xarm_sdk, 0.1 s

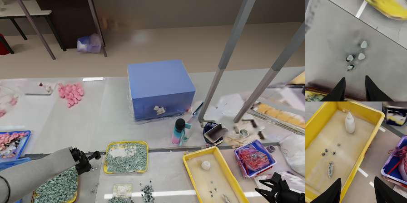R 306 -424 201, 51 47 -72, 68 -73 0, 45. L 439 469 44, 1 0 -100, -84 -54 0, 27. Base. Camera 160 62 995, 64 1 -76, -1 -100 -2
right.set_servo_cartesian([306.2, -423.6, 201.0, -179.9, -44.1, 42.6])
right.set_gripper_position(423)
left.set_servo_cartesian([439.1, 469.1, 44.2, -179.7, -0.3, -57.4])
left.set_gripper_position(253)
base.move(0.0, 0.0, 0.0)

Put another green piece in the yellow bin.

right.set_servo_cartesian([306.3, -423.6, 201.0, -179.8, -44.1, 42.5])
right.set_gripper_position(429)
left.set_servo_cartesian([444.8, 472.9, 42.0, -179.3, -0.3, -57.4])
left.set_gripper_position(266)
